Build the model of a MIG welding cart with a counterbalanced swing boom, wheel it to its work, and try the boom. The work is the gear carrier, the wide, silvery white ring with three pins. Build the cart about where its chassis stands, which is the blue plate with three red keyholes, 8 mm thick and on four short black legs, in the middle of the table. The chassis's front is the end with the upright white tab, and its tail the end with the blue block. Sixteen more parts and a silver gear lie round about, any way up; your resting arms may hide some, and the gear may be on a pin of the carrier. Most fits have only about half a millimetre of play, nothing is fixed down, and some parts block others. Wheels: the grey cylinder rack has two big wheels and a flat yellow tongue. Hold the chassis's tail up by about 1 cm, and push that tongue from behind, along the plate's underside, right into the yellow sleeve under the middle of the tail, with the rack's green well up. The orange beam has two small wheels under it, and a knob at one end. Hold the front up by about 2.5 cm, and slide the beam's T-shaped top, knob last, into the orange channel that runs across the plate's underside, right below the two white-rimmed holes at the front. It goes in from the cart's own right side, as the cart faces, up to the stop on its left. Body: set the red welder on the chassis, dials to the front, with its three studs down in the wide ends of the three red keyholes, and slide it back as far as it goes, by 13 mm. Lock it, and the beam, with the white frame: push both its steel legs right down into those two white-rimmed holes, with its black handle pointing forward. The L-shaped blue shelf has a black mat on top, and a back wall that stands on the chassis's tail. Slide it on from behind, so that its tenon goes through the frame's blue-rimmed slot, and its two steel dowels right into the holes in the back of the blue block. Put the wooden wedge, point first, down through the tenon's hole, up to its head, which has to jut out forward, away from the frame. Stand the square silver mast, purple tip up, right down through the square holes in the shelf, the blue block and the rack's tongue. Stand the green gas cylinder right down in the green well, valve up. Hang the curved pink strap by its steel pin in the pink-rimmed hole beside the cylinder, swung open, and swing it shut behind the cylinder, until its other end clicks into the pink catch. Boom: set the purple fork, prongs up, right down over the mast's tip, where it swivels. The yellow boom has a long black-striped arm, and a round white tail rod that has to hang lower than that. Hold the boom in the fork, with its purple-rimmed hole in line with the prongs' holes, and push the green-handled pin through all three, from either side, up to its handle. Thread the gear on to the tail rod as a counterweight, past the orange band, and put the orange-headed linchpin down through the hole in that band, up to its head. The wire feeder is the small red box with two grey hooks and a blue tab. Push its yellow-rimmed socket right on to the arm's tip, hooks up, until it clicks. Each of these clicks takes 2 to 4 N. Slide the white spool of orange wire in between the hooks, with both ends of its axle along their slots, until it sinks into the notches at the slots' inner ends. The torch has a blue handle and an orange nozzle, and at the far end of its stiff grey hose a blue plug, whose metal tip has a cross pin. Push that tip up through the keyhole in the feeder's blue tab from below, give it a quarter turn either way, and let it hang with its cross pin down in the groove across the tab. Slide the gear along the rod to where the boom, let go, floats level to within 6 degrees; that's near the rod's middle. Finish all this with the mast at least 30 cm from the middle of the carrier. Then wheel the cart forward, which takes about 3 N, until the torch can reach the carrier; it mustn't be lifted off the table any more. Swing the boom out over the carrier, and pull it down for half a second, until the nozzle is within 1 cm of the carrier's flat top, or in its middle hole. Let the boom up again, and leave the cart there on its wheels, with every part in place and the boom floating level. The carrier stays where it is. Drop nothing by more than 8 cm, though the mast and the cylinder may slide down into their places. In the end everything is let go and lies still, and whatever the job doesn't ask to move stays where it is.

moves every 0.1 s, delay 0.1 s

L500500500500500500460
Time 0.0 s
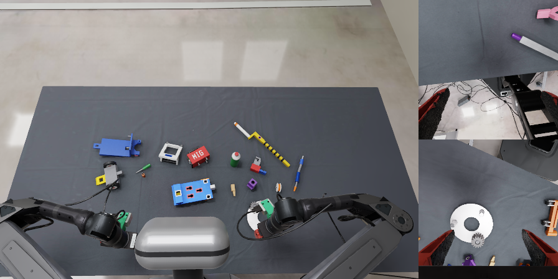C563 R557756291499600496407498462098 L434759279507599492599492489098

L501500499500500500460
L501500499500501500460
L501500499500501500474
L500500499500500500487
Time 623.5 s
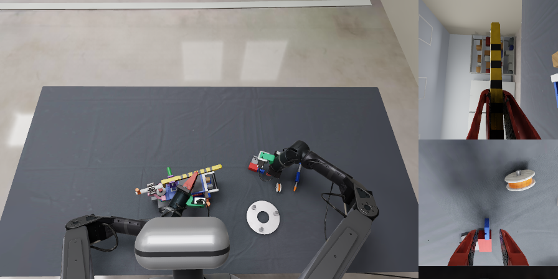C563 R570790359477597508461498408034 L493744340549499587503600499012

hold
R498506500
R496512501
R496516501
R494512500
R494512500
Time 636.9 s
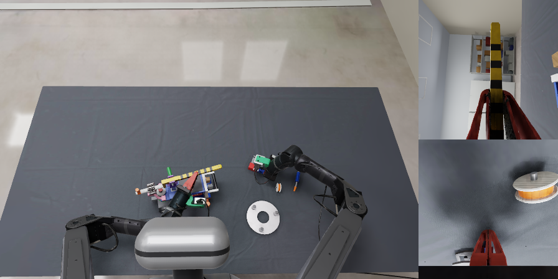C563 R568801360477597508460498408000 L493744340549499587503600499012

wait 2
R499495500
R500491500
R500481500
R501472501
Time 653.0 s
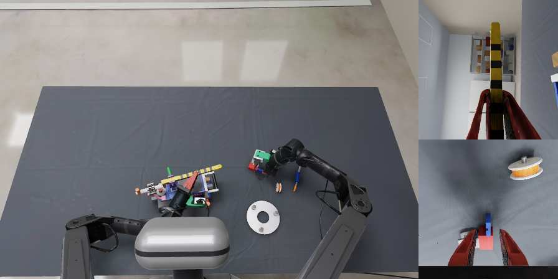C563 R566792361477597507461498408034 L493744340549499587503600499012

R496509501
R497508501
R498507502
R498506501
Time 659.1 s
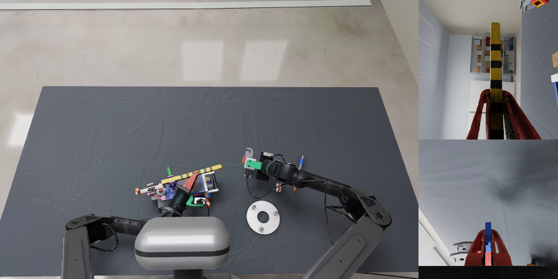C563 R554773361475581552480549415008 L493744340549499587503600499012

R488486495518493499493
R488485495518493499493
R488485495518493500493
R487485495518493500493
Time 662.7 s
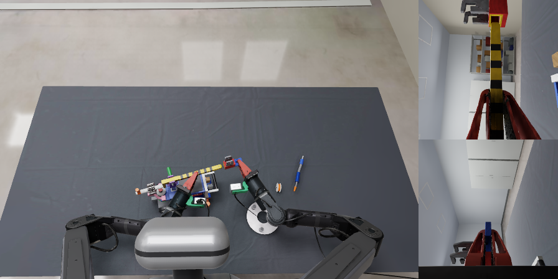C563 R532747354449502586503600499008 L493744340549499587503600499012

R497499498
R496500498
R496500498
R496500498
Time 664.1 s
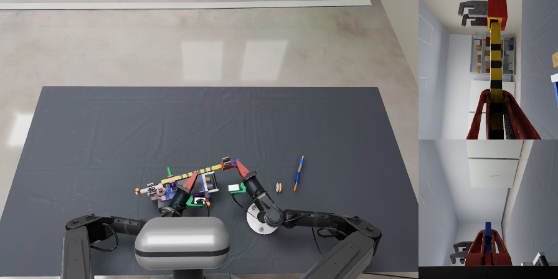C563 R530747353449502586503600499008 L493744340549499587503600499012

R499500498
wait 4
R499500500
hold
R498500500
R498500500
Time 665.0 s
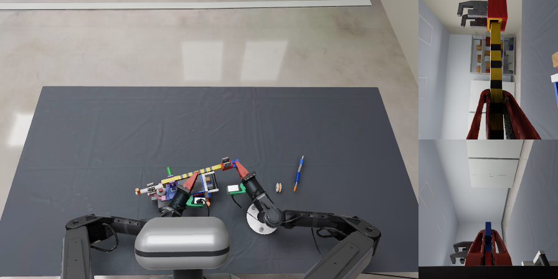C563 R529747353449502586503600499008 L493744340549499587503600499012

R497500500
R498500500
R498500499
R498500499
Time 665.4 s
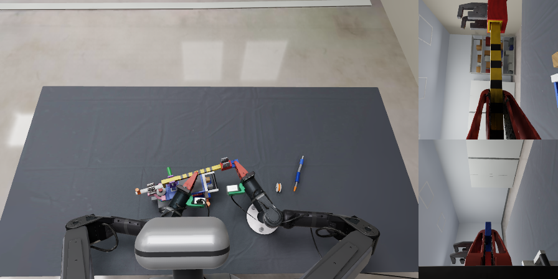C563 R528747353449502586503600499008 L493744340549499587503600499012

R497500499
R496500499
R496500499
R496500499
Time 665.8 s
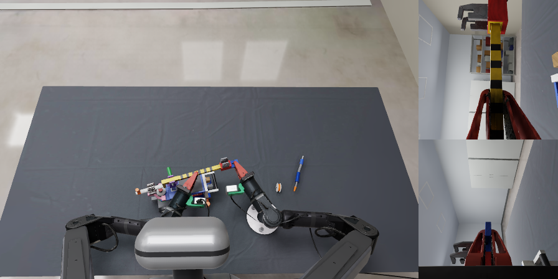C563 R528747353449502586503600499008 L493744340549499587503600499012

R495500498
R496500498
R496500499
R497499499
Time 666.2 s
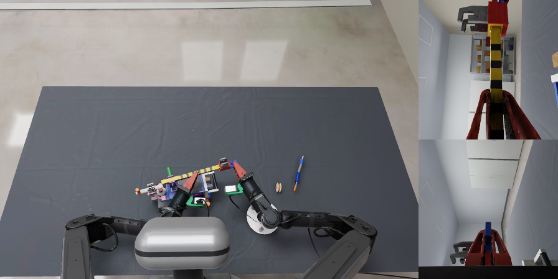C563 R527747352449502586503600499008 L493744340549499587503600499012

R496499499
R495500499
R495500498
R494500498
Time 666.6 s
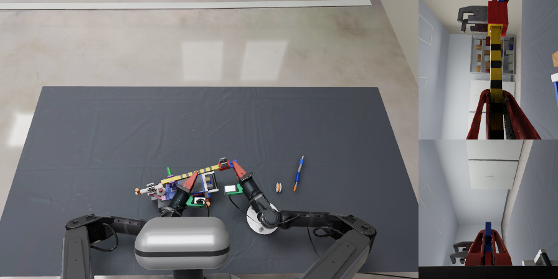C563 R527747352450502587503600499008 L493744340548499588503600499012

R493499498
R493500497
R493500497
R493500497
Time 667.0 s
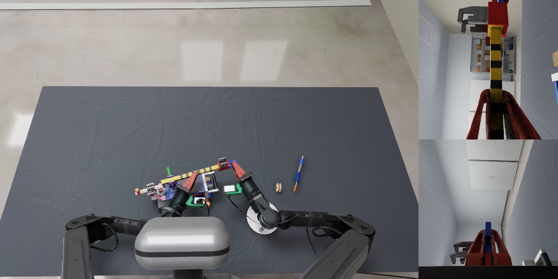C563 R526747352450502587503600500008 L493744340548499588503600499012

R494500498
R494499498
R494500498
R494500497
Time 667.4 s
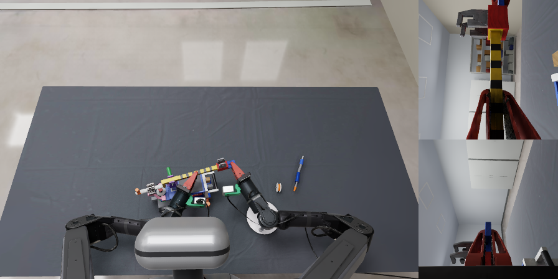C563 R525747352450502586503600499008 L493744340548499588503600499012

R494499498
R495500498
R495500498
R495499498
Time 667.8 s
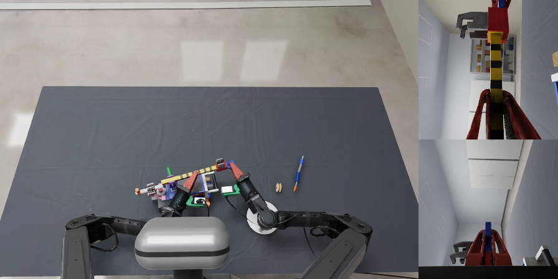C563 R524747352450502586503600499008 L493744340548499588503600499012

R495499498
R494500498
R494500498
R494500498
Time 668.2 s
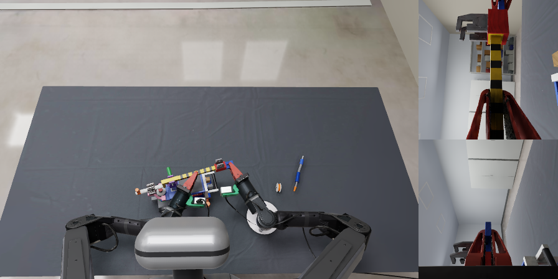C563 R523747351450502586503600499008 L493744340548499588503600499012

R495499498
R495499498
R495499498
R494500498
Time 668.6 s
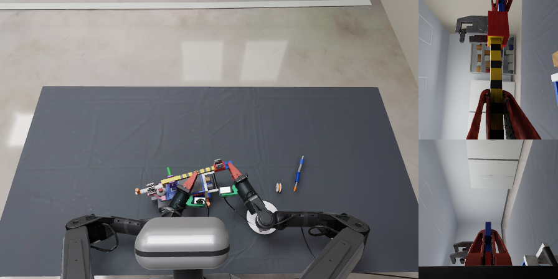C563 R522747351450502586503600499008 L493744340548499588503600499012

R494500498
R493500497
R492499497
R492499497
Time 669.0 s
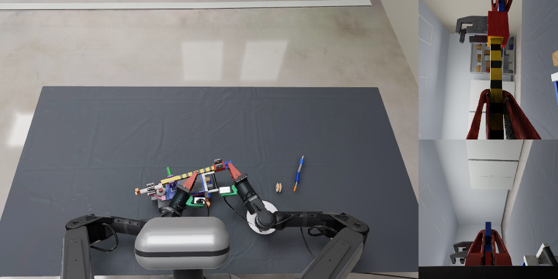C563 R522747351450502587503600499008 L493744340548499588503600499012

R491499497
R490499497
R491499497
R491499496500497501493
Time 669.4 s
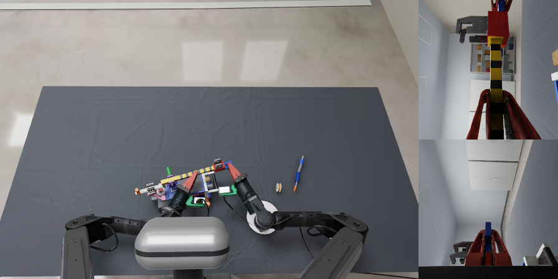C563 R522748351451502587503600499008 L492744341548499588503600499012

R491499496500497501493
R491499496500497501493
R492500496500497501493
R492500497
R492500497
R492500497
R491500496
R490500496
R489500496
R488500496
R488500495500497501493
R488499495500497501493
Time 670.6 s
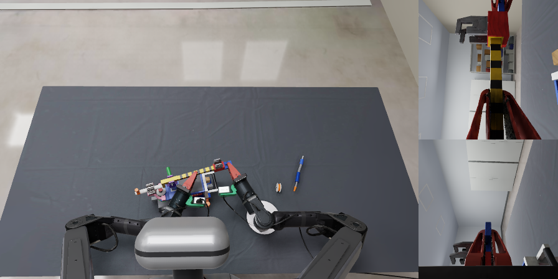C563 R522748352452502588503600500008 L492744341548499588503600499012

R487500495500496501493
R486499494500496501493
R485500494500496501493
R486500494500496501493
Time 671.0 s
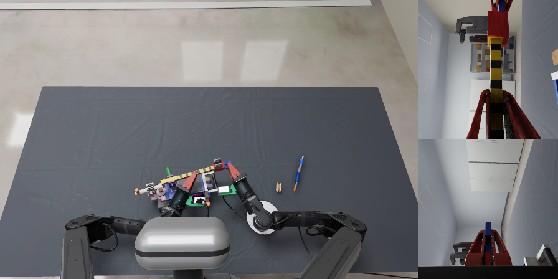C563 R522748352452502588504600500008 L492744341548499588503600499012

R486500494499496501493
R486499494499496501493
R486499494500495501493
R486499493500495501493
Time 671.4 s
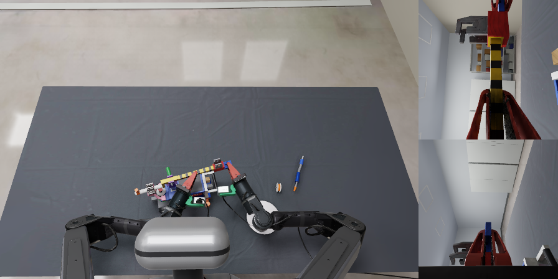C563 R522748352453502588504600500008 L492744341547499588503600499012

R486499493500495501493
R486499493499495501493
R487499493499495501493
R486499493500495501493
R486499493500495501493
R486499494500494501493
R487499495499494501493
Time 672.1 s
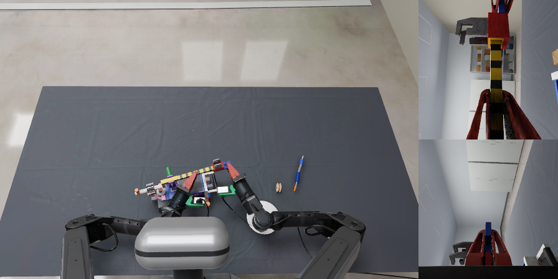C563 R521748352452502588504600500008 L492745341548499588503600499012

R486499494499494501493
R486499494500494502493
R486499494500493502493
R486499494500494501493 L502500499
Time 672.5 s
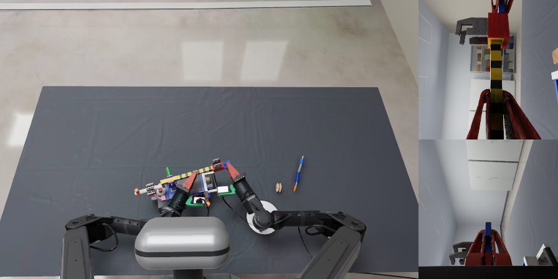C563 R521748352451502587504600500008 L492745341547499588503600499012

R486499493500494501493 L502500499
R486499493500495501493 L502500499
R486499493499495501493 L502500499
R486499493499495501493 L502500499
R486499493499495501493
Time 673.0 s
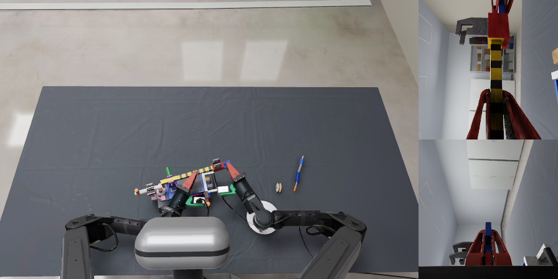C563 R521748352450502587504600500008 L492745341547499588503600499012

R486499493500495501493 L502499499
R487499493500495501493 L502499499
R486499493499495501493
R484499492499495501493
R484499492499495501493 L502500499
R484499492500495502493
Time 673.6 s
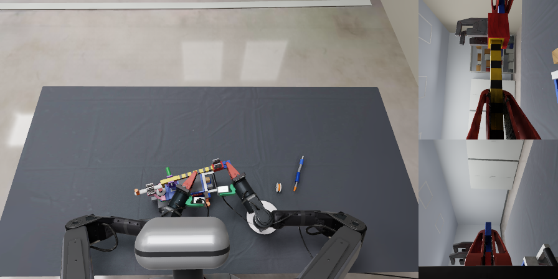C563 R521748352450502587504600500008 L492745341547499588503600499012

R483499492500495502493 L502500499
R482499491499494502493 L502500499
R481499491499494501493 L502499499
R481499492499494501493 L502499499
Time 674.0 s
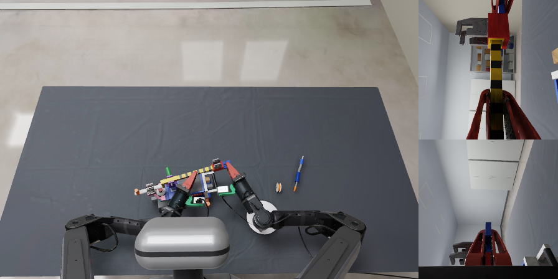C563 R521748352451502587504600500008 L492745341547499588503600499012

R481499491499494502493 L502500499
R482499491499494502493 L502500499
R482499491499494502493 L502500499
R482499491499494502493 L502499499
R482499491499494502493 L502500499
R482499491499494502493 L502500499
R482498491499494502493 L502500499
R482499491499494502493 L502500499
R484499492499494502493 L502500499
R486498492499494502493 L502500499
R489499493499494502493 L502500499
R491498494500494502493 L502499499
